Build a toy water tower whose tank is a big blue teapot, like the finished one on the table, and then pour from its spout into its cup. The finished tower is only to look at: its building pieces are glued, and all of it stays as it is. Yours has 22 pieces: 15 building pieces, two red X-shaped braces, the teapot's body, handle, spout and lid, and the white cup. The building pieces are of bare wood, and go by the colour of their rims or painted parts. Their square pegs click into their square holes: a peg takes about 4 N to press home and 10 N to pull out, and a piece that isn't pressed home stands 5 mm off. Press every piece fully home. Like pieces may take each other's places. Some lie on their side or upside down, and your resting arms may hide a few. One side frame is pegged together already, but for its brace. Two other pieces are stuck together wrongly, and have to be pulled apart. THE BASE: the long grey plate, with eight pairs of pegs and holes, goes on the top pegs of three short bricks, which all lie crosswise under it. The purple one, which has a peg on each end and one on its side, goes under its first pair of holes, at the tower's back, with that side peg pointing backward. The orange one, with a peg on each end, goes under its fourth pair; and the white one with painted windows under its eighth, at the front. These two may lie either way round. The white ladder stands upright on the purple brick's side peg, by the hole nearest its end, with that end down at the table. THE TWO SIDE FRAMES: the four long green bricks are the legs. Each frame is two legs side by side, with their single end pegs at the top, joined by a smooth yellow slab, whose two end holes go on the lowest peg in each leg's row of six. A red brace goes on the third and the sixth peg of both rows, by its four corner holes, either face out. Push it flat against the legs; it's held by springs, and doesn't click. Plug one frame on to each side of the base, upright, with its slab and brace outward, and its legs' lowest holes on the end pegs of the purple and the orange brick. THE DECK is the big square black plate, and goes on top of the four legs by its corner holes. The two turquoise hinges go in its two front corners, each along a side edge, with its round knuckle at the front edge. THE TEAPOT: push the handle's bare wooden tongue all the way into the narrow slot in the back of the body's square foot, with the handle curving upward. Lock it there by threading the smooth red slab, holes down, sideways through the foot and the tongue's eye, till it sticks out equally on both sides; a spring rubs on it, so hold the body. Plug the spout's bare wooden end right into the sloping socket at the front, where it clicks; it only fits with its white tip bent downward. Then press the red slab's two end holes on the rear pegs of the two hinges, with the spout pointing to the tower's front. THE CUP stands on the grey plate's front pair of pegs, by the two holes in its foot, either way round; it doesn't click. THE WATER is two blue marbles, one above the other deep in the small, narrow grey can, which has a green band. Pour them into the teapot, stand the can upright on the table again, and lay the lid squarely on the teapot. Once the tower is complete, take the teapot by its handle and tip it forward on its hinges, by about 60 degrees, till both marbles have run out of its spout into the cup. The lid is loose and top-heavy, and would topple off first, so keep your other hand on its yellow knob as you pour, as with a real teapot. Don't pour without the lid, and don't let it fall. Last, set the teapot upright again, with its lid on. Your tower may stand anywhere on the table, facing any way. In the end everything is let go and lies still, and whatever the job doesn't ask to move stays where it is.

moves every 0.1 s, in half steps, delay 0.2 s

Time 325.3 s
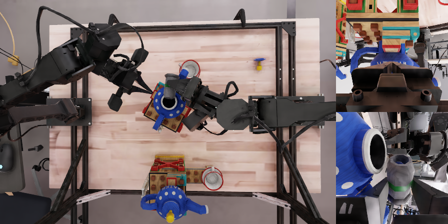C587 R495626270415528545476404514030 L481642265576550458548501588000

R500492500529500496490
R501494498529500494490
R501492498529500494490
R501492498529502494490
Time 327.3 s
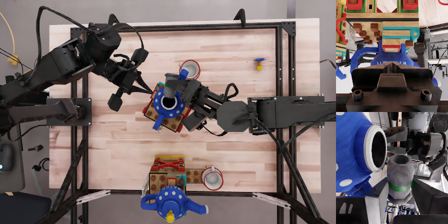C587 R495626270415529544477404518030 L481642265576550458548501588000

R499498493439498510490
R499498497469500505490
R501498498491500500490
hold
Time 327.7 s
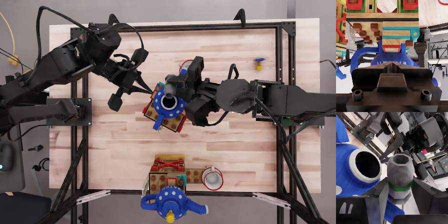C587 R495627269412540526484425564030 L481642265576550458548501588000

hold
hold
hold
R517484497498496499490
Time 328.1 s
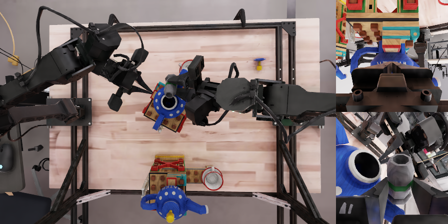C587 R495627269412541525484426566030 L481642265576550458548501588000

R534470494494492495490
R565468490488484488490
R587478487482478482490
R577542489473474478490
R557600492467474477490
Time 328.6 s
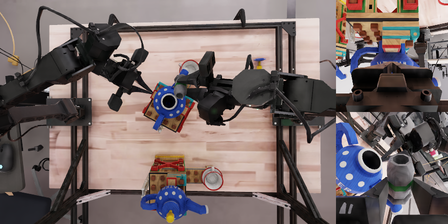C587 R504622267413547515475432569030 L481642265576550458548501588000

R552638494460476476490
R558644491458478477490
R569638483452482481490
R577630475448484483490
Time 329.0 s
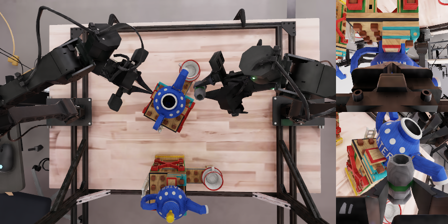C587 R517641266422561488454456577030 L481642265576550458548501588000

R575614470446486491490
R571604468446488496490
R534606472458486504490
R497612479468484511490
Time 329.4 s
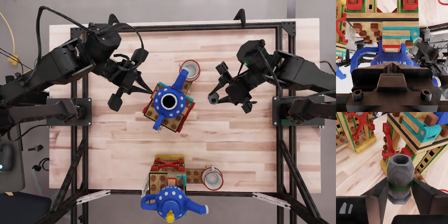C587 R532666261430558458443490582030 L481642265576550458548501588000

R480620477479482516490
R483624471485480517490
R494606472491484513490
R502584479493490510490
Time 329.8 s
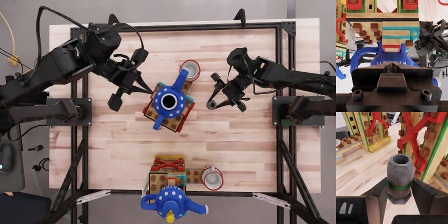C587 R532689256432541440434502576030 L481642265576550458548501588000

R503556488497494505490
R502534496
R502516501
R501508498
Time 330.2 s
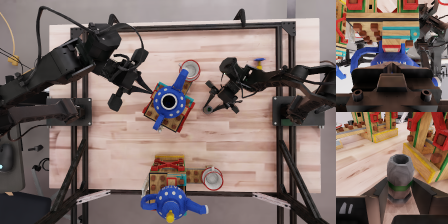C587 R532704253433535434430500571030 L481642265576550458548501588000

R500502500
hold
hold
hold
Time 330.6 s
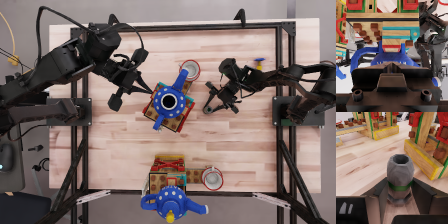C587 R532705252434535434429500571030 L481642265576550458548501588000

hold
R500506500
R500510500500502500490
R500508500
R502504501
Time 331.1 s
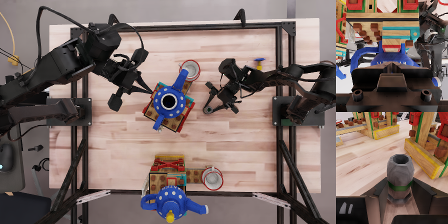C587 R532706252434535434429500571030 L481642265576550458548501588000

hold
hold
hold
hold
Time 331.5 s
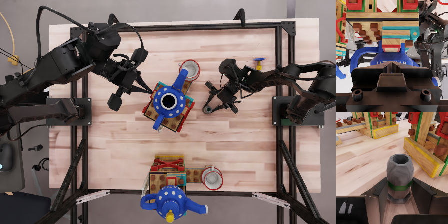C587 R532706252433535434430500571030 L481642265576550458548501588000

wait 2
R500500500500500500514
R500500500500500500514
R501498503500500500512
R502496501
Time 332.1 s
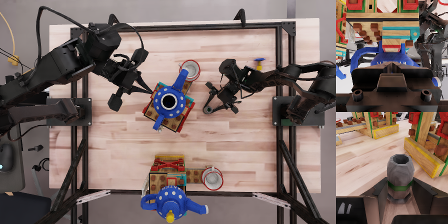C587 R532707252433535434430500571036 L481642265576550458548501588000

R510480512
R517462520
R523454522
R522456518
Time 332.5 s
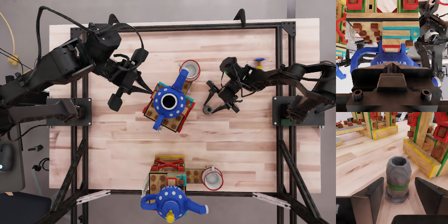C587 R534704254433535434430500571043 L481642265576550458548501588000

R512470512
R506486505
R502496501
hold
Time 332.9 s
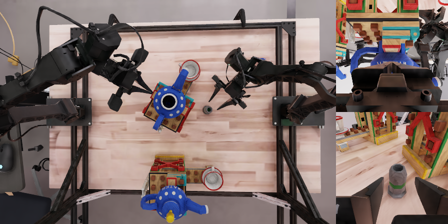C587 R537697257433535434430500571043 L481642265576550458548501588000

hold
hold
R504506520518502500500
R507516539538504499500
R528528574570502494500
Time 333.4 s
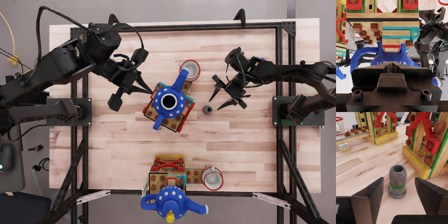C587 R537697258433536435430499571043 L481642265576550458548501588000

R547536599593498488500
R573528610599486480500
R591522605595478469500
R612506593585468459500
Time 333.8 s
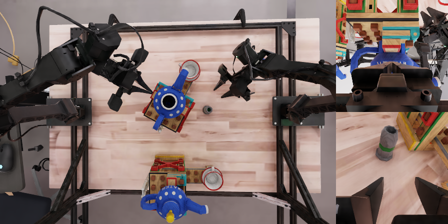C587 R544702273437567460428468562043 L481642265576550458548501588000

R628498583578462449500
R641482571564458442500
R650472558554454435500
R617468538537462447500
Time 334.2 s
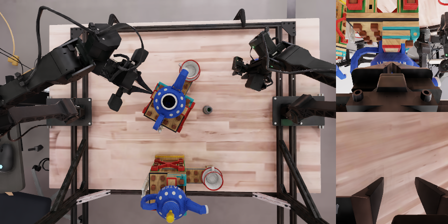C587 R567703291466594496408468521043 L481642265576550458548501588000

R589474519523472458500
R541484511510488480500
R513496504503496495500
R499500502
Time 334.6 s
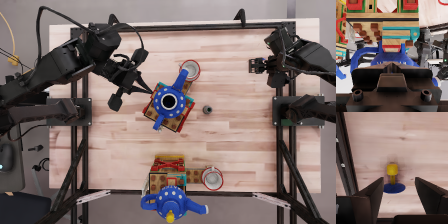C587 R589698297498599514400498493043 L481642265576550458548501588000

hold
hold
hold
R499518502
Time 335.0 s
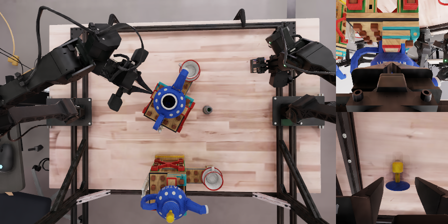C587 R589698298498599515400500492043 L481642265576550458548501588000

R498534504
R498550504
R497556505
R499546506
R498532504
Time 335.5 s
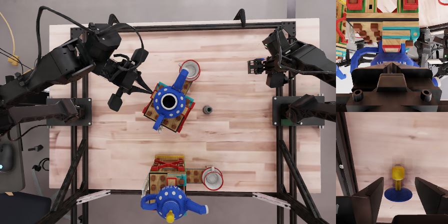C587 R589705298498599515400500492043 L481642265576550458548501588000

R499514502500500500464
R501506498498500499464
R500500500500500500477
R500500500500500500489
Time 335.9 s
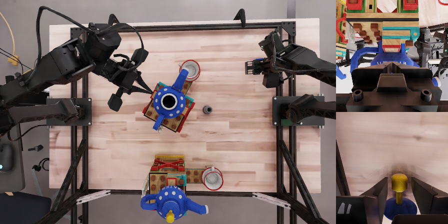C587 R589711299498599515400500492025 L481642265576550458548501588000

R500500500500500500489
R500500500500500500489
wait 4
R499484502 L493496492499494493533
R501470503 L484488483496488485533
R478448505511510510490 L464482464487482467525
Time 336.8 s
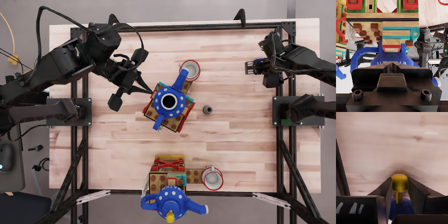C587 R589710299498599515400500492020 L481642265576550458548500588004

R457436510521520517490 L449476450482478455506
R420426510532536540490 L465484440476488453500
R393424505537546561490 L483492438476500455500
R378414485527550580490 L519508434481516466500
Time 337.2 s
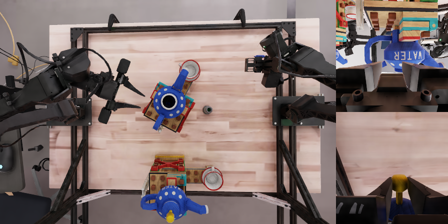C587 R583700300491597524400491501020 L474638257590526465537499593032

R380406468515548592490 L545512431487524476500
R387398449496542598490 L539514452495518488500
R392392438485534604490 L519510474496510494500
R393394436470526601490 L506504492
